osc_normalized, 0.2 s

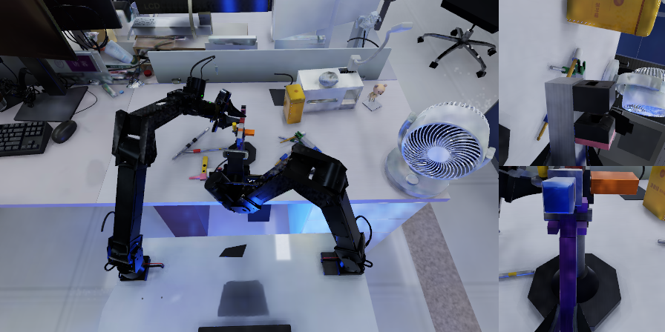R 320 5 73, 95 -10 -28, -11 -99 -1, 10. L 472 -7 112, 2 -92 -40, 17 -39 91, 20. Camera -195 -25 835, 54 0 -84, -3 -100 -1

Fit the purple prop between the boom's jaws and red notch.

[0.000, -0.003, -0.013, -0.007, 0.021, 0.008, 1.00, 0.005, -0.004, 0.029, -0.002, -0.103, 0.000, 0.58]
